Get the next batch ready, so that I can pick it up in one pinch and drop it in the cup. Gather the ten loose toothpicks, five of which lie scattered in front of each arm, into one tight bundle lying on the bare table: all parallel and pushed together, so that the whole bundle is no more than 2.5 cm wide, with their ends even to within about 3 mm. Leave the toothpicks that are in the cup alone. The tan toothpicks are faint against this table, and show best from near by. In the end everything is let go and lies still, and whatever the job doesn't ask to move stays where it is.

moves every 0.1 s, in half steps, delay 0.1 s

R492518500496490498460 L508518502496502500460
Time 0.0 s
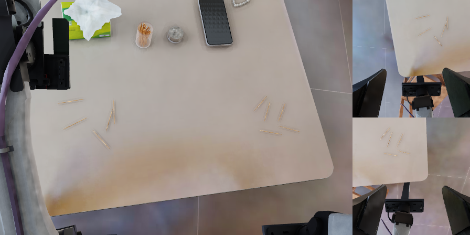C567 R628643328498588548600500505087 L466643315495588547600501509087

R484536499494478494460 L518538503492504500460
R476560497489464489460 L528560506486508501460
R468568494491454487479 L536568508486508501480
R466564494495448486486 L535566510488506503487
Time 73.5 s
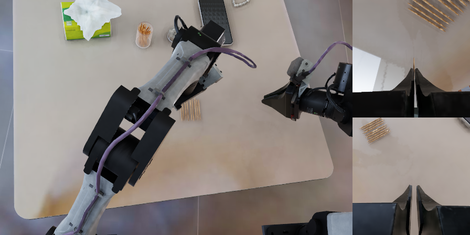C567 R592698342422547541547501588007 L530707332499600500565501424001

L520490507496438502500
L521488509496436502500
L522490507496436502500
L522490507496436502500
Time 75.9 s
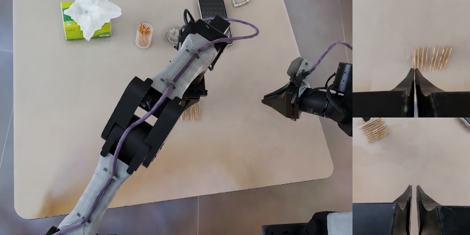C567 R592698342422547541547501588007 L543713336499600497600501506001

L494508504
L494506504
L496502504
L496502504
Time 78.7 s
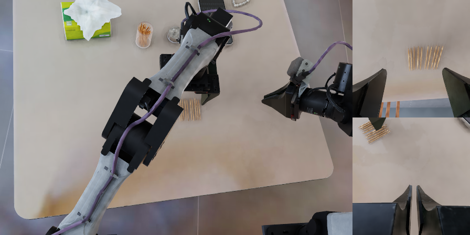C567 R592698342422547541547501588007 L545708340501600501600499508086

L525518485492502506500
L519520481492502506500
L515516481494502504500
L511512485
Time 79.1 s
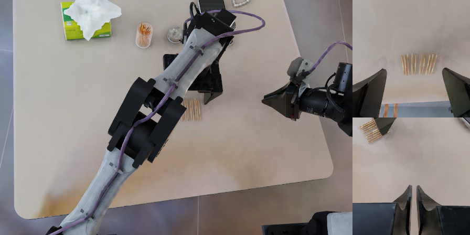C567 R592698342422547541547501588007 L547712340500600498600500508086

L509516486
L509522486
L509526486
L509530488
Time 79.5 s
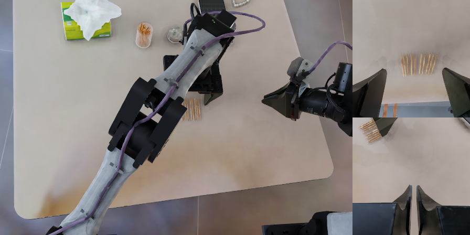C567 R592698342422547541547501588007 L547713340499600498600501509086

L511524491
L510520493
L510518493
L511518491
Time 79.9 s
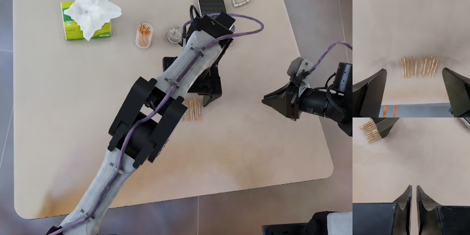C567 R592698342422547541547501588007 L547714340499600498600501509086

L511518491
L511516491
L511512491
L506508492
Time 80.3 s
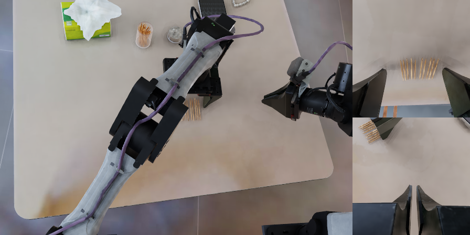C567 R592698342422547541547501588007 L548715339499600497600501508086

L504504496
hold
hold
L500500500500500500460
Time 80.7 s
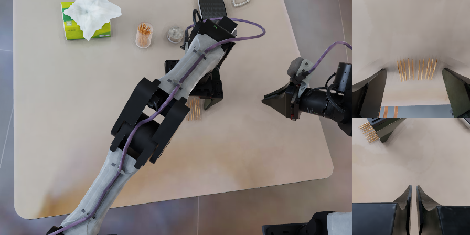C567 R592698342422547541547501588007 L548716338499600497600502507086

L500500500500500500460
L500500500500500500460
L498500500500500500471
L498500500500500500478
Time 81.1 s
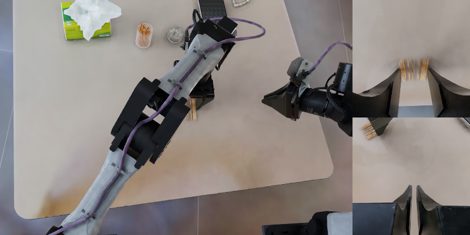C567 R592698342422547541547501588007 L548716339499600497600501507027

L498500500500500500492
hold
hold
hold
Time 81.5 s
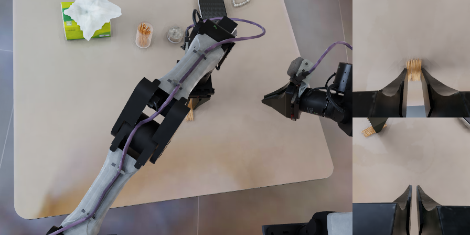C567 R592698342422547541547501588007 L549716339499600497600501508020

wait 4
R500500500500500500540 L500498498500500500512
R500500500500500500540 L502496498500500500512
R500500500500500500540 L502494498500500500509
R500500500500500500540 L504494500
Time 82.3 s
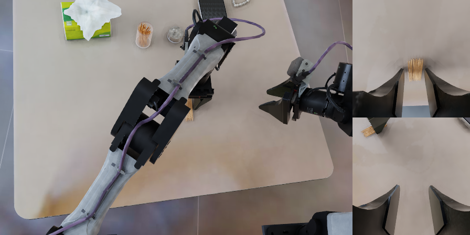C567 R592698342422547541547501588052 L548716338498600497600502508031

R500500500500500500535 L504472500
R500500500500500500517 L504452500
R472502496502490508500 L498432500
R444506495503482514500 L492418500
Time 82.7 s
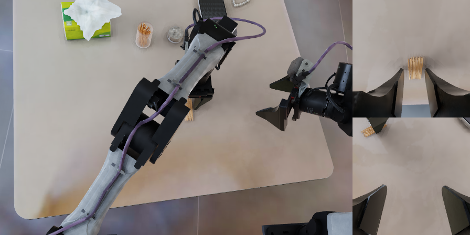C567 R592698342422547541547501588086 L548713339499600498600501508032

R416508493505474522500 L471428490
R397516488502466528500 L451438483
R405526482498468528500 L445442481
R411526483498470528500 L427438486
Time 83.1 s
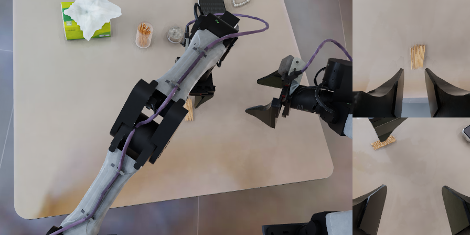C567 R581698342414538533536502593086 L544710336496600493600504508032

R413520483500470528500 L416438493508502494500
R409518483502468528500 L412446497512504493500
R431516482501476522500 L439452510515506491500
R433516480501476522500 L443458515517506491500
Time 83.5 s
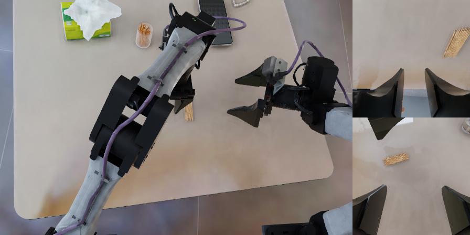C567 R569699342407528523525504597086 L530707331495599490599506510032

R429516480501474522500 L439464512517508491500
R415522477501470524500 L420464501514506493500
R433520478499474520500 L437460510516506493500
R435510484503476520500 L439454514516506493500
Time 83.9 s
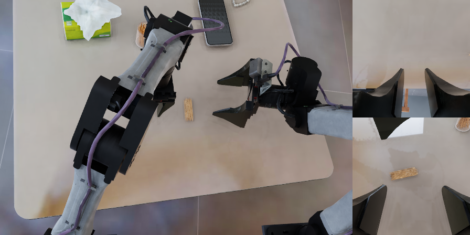C567 R559702340403519512514506599086 L519707328496599489599505510032

R431502488507474522500 L437452512516508493500
R423506487507472522500 L426454504514506495500
R433508486505474520500 L432454506514504495500
R449504489505480516500 L445450509514506495500
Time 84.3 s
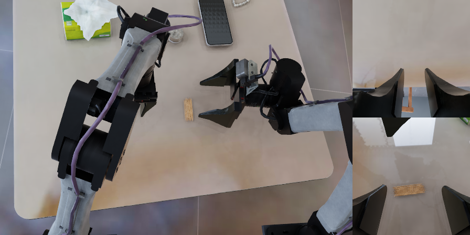C567 R550702339400509503503505600086 L509705326497600491599504510032

R461502490505484514500 L459450510514508495500
R465506488505486510500 L463450508514508497500
R469512486502486508500 L466450506512506497500
R477516487500488506500 L472454506510506497500
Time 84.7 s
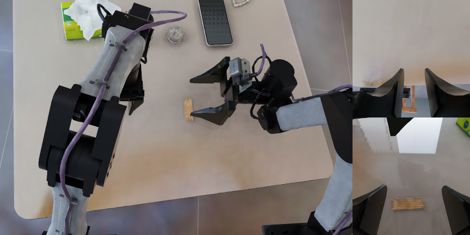C567 R545700339400503498498502600086 L504702326498600493600503509032

R483524487500492504500 L480456507510504497500
R487532485498494502500 L484454503508504498500
R489538485498494500500 L486450503508504498500
R489542485498494500500 L486446501508504498500
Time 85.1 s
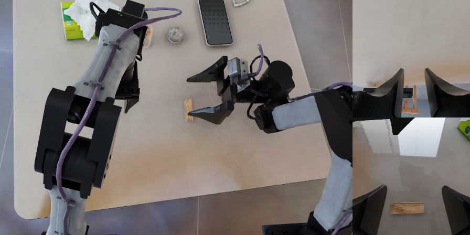C567 R544701339400501496496501600086 L503701327498600494600502508032

R491544487 L484444501508502498500
R491540487 L486444503508502498500
R491532487 L488446505508502498500
R491526487 L490448505508502498500
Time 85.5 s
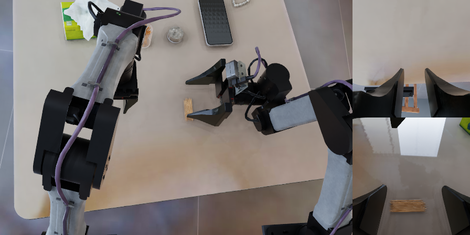C567 R544703339400501496496501600086 L502700326498600493600502508032

R491524487 L490450507510502499500
R491526487 L489450509510502497500
R491526487 L491450510510502497500
R493522488 L493456510510502499500
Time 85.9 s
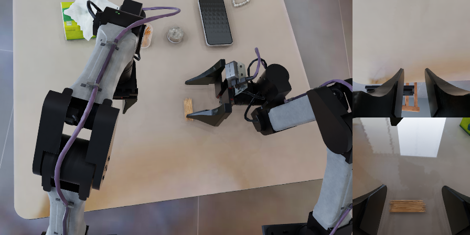C567 R544705339400501495495501600086 L501698326499600494600502508032

R494512492 L498472504506502498500
R498504498 L498490498
hold
L500504500
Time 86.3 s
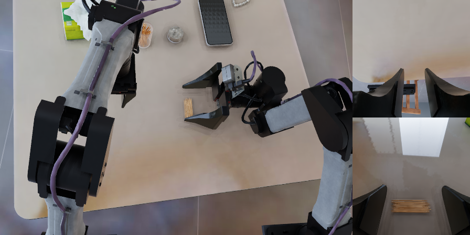C567 R543706338400501494494502600086 L501693327499600497600501507032

L500506502
L502506504
L502504504
L502504504
L502504504
L502504502
L502504502
L500504502
R504508494 L502504502
R507516490498498500500 L502504502
R507518488 L502504502
R507518490 L500504502
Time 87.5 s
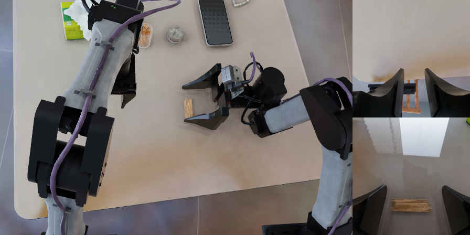C567 R543708337400501493493502600086 L500693327499600497600501507032

R506516494 L500504502
R506516494 L502504502
R506518496 L502504502
R506516498 L502504502
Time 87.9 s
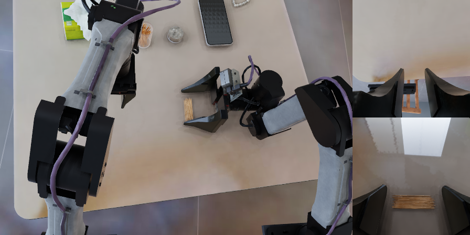C567 R543711336400501492492503600086 L500693327499600497600501507032

R506512500 L502504502
R504506500 L500504502
R504504500
R504504500
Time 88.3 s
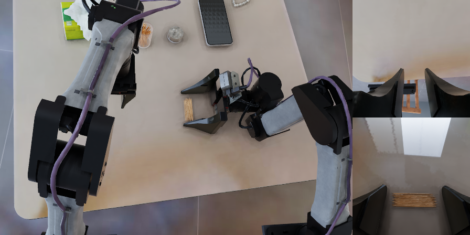C567 R544712336400501492492502600086 L500694327499600497600501507032

R504504500
R504504500
R504504500
R504504500
R504504500
R502504498
R502504498
R502504498
R502504498
R502504498
R502504498
R502504498
R502504498
R502504498498500498495
R502504498498500498495
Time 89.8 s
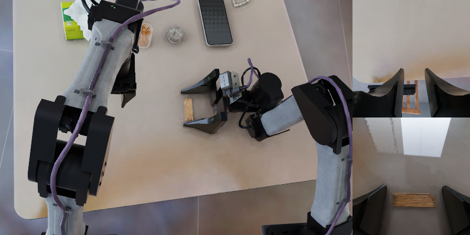C567 R544712336400501492492501600085 L501694327499600498600501507032

R502504498498500498490
R500504498498500498490
R500502498498500500490
R500502498498500500490
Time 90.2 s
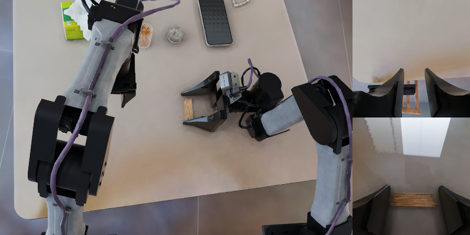C567 R544712336400501492492500600072 L500694327499600497600501507032

R500502498496500500490
R500502498496500500491
R500502498496500500495
hold
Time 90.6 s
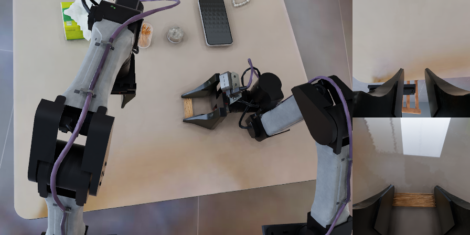C567 R544712336400501492492501600062 L500694327499600497600501507032

hold
hold
R500498498
R500494498
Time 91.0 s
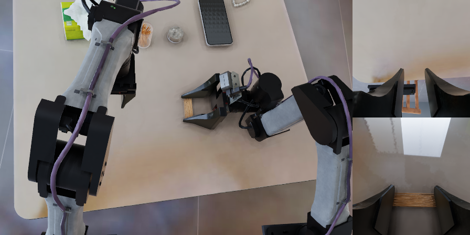C567 R544712336400501492492502600062 L500694327499600497600501507032

R500494498
R500494500
R500494500
R500494500
R500494500
R500494500
R500494500
R500494500
R500494500
R500494500
R500494500
R500494500
R500494500
R500496502
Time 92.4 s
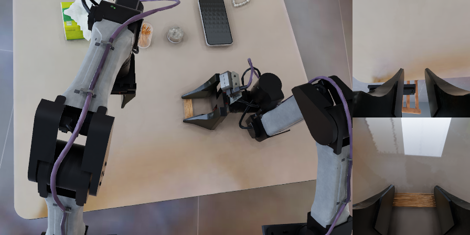C567 R544712336400501492492503600062 L500694327499600497600501507032

R500496502
R500496502
R500496502504500500521
R500496502504500500521
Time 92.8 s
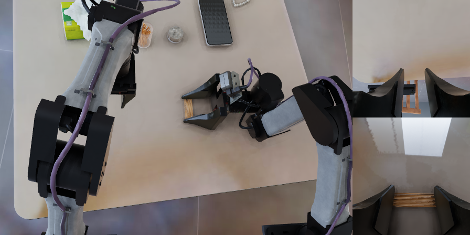C567 R544712335400501491492503600068 L500694327499600497600501507032

R500496504504500500514
R500498508
R500498508
R500498508
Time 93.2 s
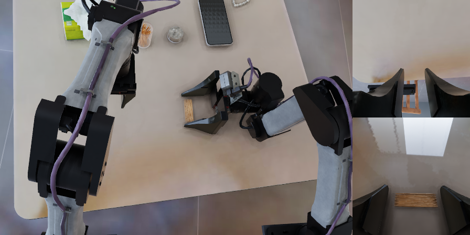C567 R544712335400501491491504600082 L500694327499600497600501507032

R500478508
R498456506
R512436507504502492500
R526422508509502484500
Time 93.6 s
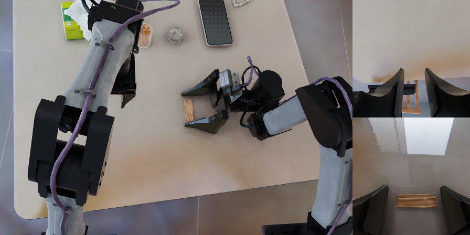C567 R544709335400503491491507599082 L500694327499600497600501507032

R543406511512500473500
R556410507510500463500
R548438503504498464500
R545458493500498466500
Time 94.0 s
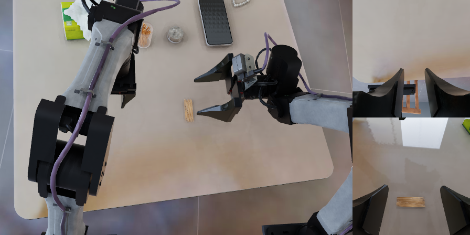C567 R549693338401515493493500600082 L500694327499600497600501507032

R535478486498498474500
R523490483499496484500
R511502489500496492500
R502496500506498496500
